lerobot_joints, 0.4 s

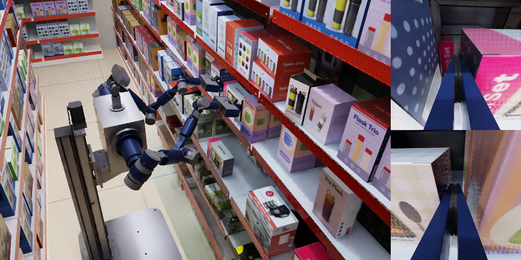R joints -39 122 67 -64 -43 59 38, 753 16 472, 96 1 -27, 1 -100 -2, 0. L joints -127 -92 116 -102 12 66 -23, 776 272 480, 96 -12 -26, -12 -99 2, 0. Torso joints 554. Base. Camera -141 -1387 1442, 32 76 -56, 92 -39 0
{"right_j1.pos": -39.4, "right_j2.pos": 121.6, "right_j3.pos": 67.1, "right_j4.pos": -63.7, "right_j5.pos": -43.2, "right_j6.pos": 58.9, "right_j7.pos": 38.4, "right_grip.pos": 0, "left_j1.pos": -127.1, "left_j2.pos": -92.3, "left_j3.pos": 116.3, "left_j4.pos": -101.7, "left_j5.pos": 11.8, "left_j6.pos": 65.8, "left_j7.pos": -23.5, "left_grip.pos": 0, "t1.pos": 554.5, "forward.pos": 0.0, "left.pos": 0.0, "turn_left.pos": 0.0}

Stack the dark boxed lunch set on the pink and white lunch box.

{"right_j1.pos": -43.5, "right_j2.pos": 121.4, "right_j3.pos": 63.8, "right_j4.pos": -71.2, "right_j5.pos": -43.0, "right_j6.pos": 63.1, "right_j7.pos": 36.5, "right_grip.pos": 0, "left_j1.pos": -124.7, "left_j2.pos": -92.5, "left_j3.pos": 117.7, "left_j4.pos": -107.5, "left_j5.pos": 13.5, "left_j6.pos": 69.8, "left_j7.pos": -23.5, "left_grip.pos": 0, "t1.pos": 554.5, "forward.pos": -0.1, "left.pos": 0.0, "turn_left.pos": 0.0}
